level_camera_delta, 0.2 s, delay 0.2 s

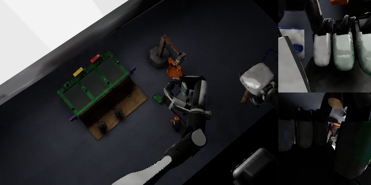R 385 1128 265, -22 97 -12, 38 -3 -93, 19, tips 29 95 69, 32 49 73, 19 75 5, 35 73 -7, 50 72 -24. L 114 1135 287, -51 78 38, 60 0 80, 27, tips 39 -104 66, 38 -52 69, 19 -76 8, 34 -74 -5, 46 -74 -24. Camera 1218, 0 97 22, 100 0 0

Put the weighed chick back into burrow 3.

R500500500500500500481t501501500i500500500 L459490491500467501473i500500500
